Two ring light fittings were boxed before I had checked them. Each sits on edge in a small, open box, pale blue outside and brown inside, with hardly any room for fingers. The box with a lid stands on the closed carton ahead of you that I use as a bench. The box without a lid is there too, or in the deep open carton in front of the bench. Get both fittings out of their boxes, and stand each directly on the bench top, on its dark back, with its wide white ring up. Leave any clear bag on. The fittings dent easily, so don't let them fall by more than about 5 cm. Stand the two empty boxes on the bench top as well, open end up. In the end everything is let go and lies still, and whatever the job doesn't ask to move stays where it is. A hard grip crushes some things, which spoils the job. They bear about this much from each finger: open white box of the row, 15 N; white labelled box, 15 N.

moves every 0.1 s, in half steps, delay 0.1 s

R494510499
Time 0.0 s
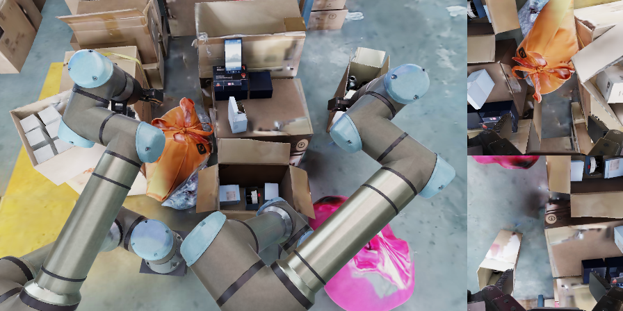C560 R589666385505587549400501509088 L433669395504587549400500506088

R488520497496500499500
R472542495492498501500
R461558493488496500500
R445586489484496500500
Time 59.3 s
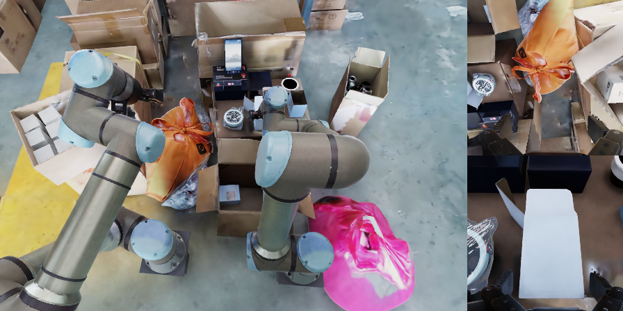C560 R536750440497594535600500507088 L433669395504587549400500506088

R498494502434500494500
R499498506426500493500
R498496518406500492500
R498504516416500493500
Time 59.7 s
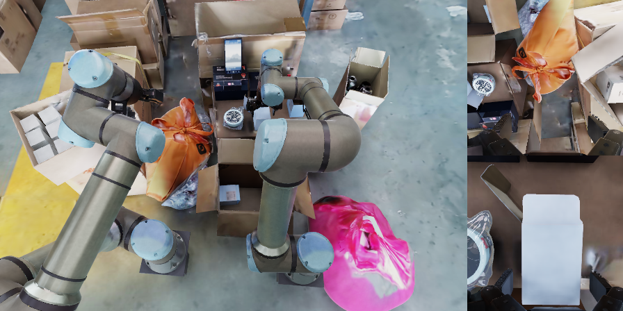C560 R535748441501599490600500508088 L433669395504587549400500506088

R498504516428500495500
R499506510450500498500
R499504508464500497500
R498504502482500498500
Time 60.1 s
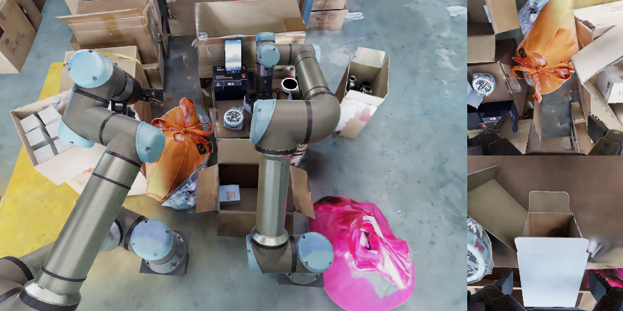C560 R535748443503587450600500508088 L433669395504587549400500506088

R498502502492500499500
hold
hold
hold
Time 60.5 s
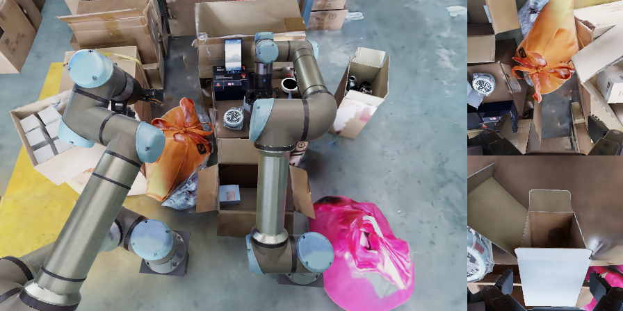C560 R535748444504584445600500508088 L433669395504587549400500506088

hold
R500508498
R501512496
R501514494
R501512492
R501506494500498500477
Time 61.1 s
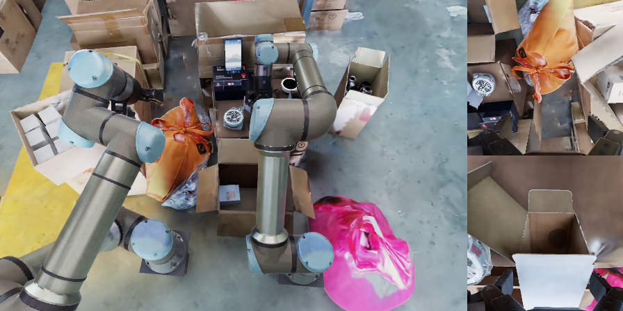C560 R535750443504584445600500508088 L433669395504587549400500506088

R500502498502498500477
R500498500502500500479
hold
hold
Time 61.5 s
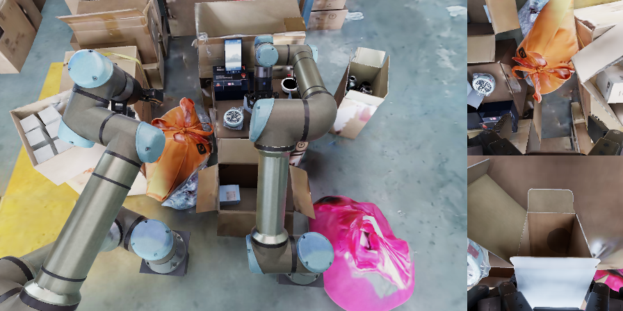C560 R535751442504584446600500508067 L433669395504587549400500506088

hold
R500492498510500499500
R501488496520500501500
R501480490542500503500
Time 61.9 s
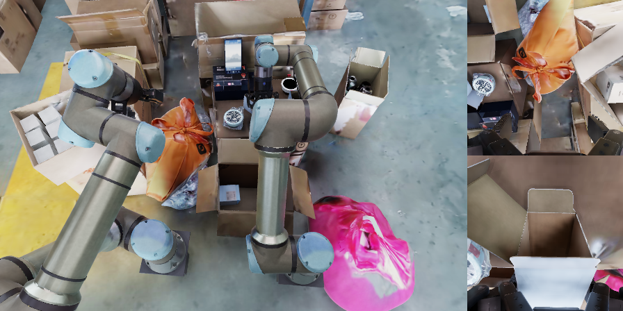C560 R535751442504586448600500508066 L433669395504587549400500506088

R502476486556500505500
R504474482570500507500
R504478486576500506500
R502488488576500506500
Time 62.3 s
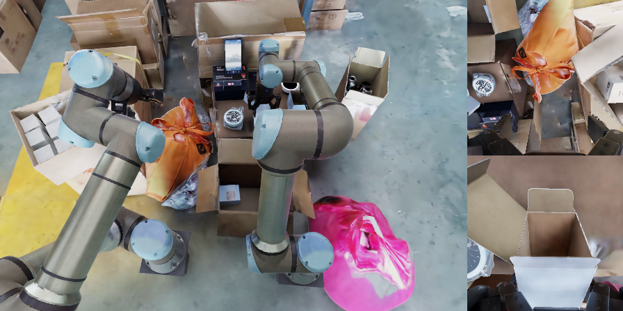C560 R535747440501598482600500508066 L433669395504587549400500506088

R501496492574502505500
R500508498574502507500
R502514502578500508500
R501524508580500506500
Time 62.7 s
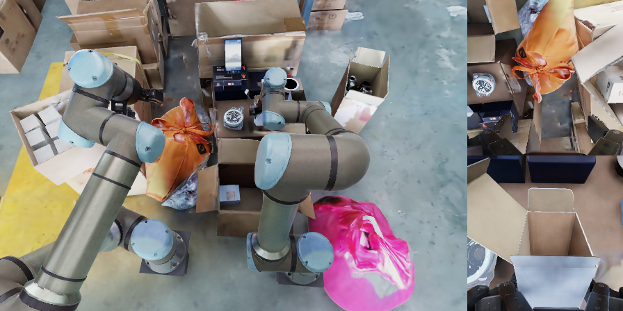C560 R535747439497595530600500508066 L433669395504587549400500506088

R501528510574500505500
R499524506550502504500
R499524504544500504500
R501526508546500504500
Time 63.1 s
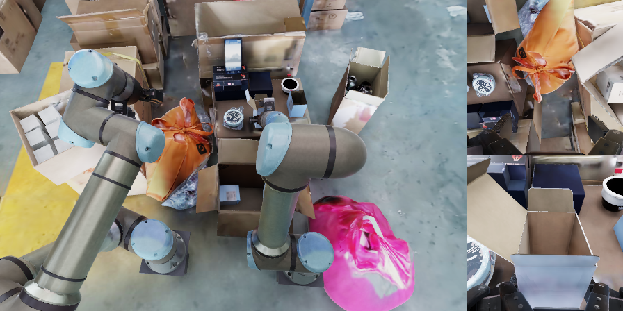C560 R535750440495574567600500508066 L433669395504587549400500506088

R501532506542500503500
R501528504528500504500
R500520502514500502500
R500520500510500501500
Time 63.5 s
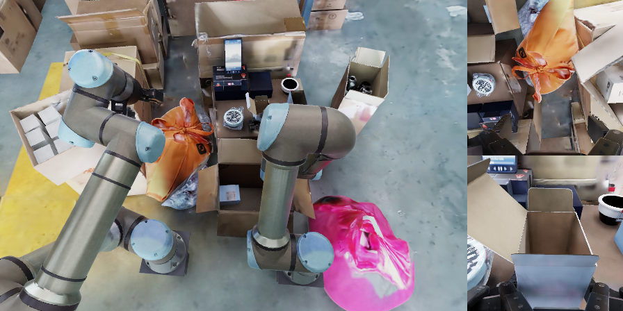C560 R535754442493557582600500508066 L433669395504587549400500506088

R500512498504502501522
R500508498502500500522
R500504498500500500520
R500504500500500500507
